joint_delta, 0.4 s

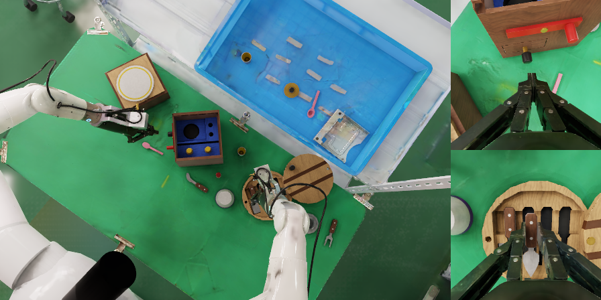R joints 106 -60 -91 57 -88 -66 62, 489 -180 45, 15 22 -96, 82 -58 0, 16. L joints -109 26 112 -78 48 40 -16, 425 230 80, 31 -50 -81, -85 -52 0, 0. Camera 329 -141 1539, 13 10 -99, 60 -80 0

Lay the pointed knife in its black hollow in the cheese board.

R490485499485498510497485
